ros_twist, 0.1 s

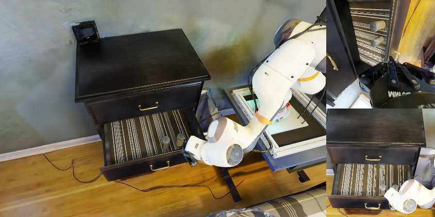R 582 151 -192, 27 -49 -83, -5 85 -52, 0. Camera 785 508 658, -16 -59 -79, -97 24 2

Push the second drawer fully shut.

twist: {linear: {x: 0.022, y: 0.029, z: -0.131}, angular: {x: -0.44, y: -0.14, z: 0.09}}
gripper: {position: 0.000}
